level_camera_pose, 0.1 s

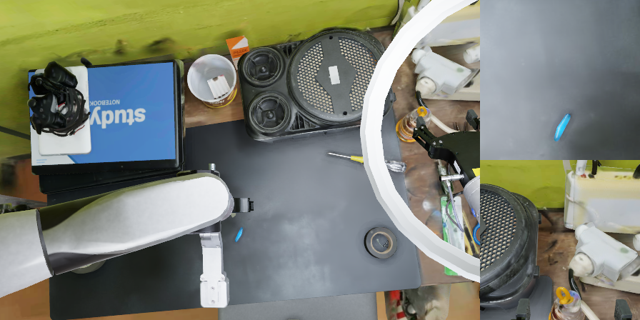R 240 663 158, -9 60 80, 99 1 11, 69. L -125 791 32, 1 100 0, -100 1 -3, 13. Camera 856, -13 98 16, 99 13 0
R560666289491560580599501511069 L469698258501600500400501497013

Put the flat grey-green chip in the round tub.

L466689271503600504401504489010
